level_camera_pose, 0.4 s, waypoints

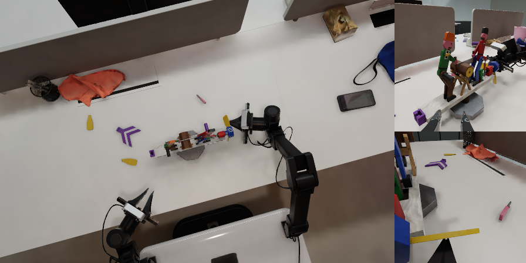R 131 1284 248, -98 17 8, 8 1 100, 0. L -173 1144 -37, 52 3 85, 85 -1 -52, 19. Camera 1353, 0 99 16, 100 0 0
R533821312402517508508501600000 L457786241552503585585499448019

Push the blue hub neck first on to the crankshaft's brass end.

R535827306402518510510500600000 L457786241552503585585499448020
